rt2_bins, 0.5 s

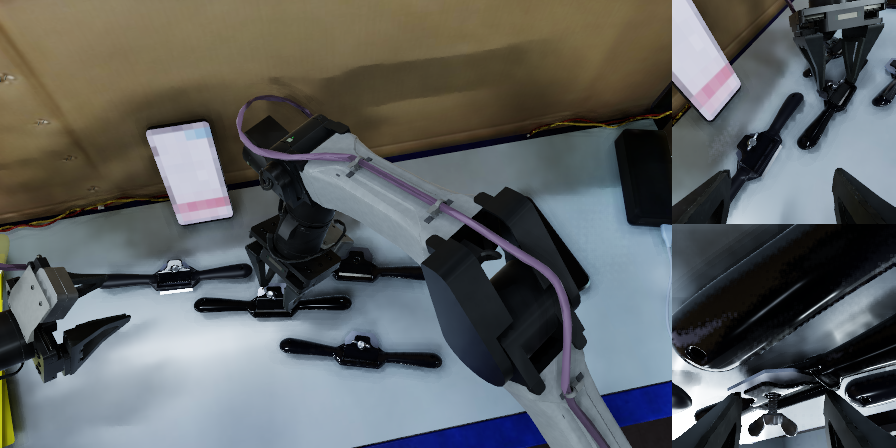R 351 80 29, -33 38 -86, -81 -58 6, 42. L 349 273 111, 36 -83 -44, -91 -40 1, 53. Camera 112 50 739, 41 -8 -91, -19 -98 0

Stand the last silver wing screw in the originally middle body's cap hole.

0 130 123 161 126 116 136 134 128 128 128 128 128 128 106
